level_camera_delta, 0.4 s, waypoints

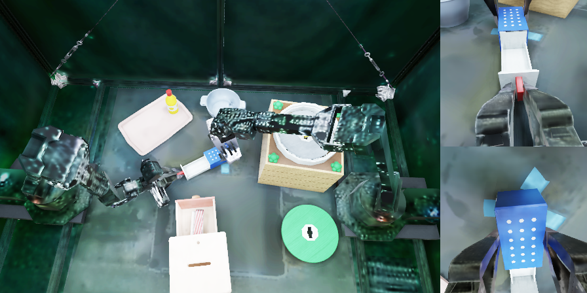R 10 893 382, 0 100 0, 47 -1 -89, 47. L -126 908 309, 83 34 44, 47 0 -88, 7. Camera 927, 0 91 41, 100 -1 0

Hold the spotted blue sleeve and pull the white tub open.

R501502500500500500457 L498498499501500500493
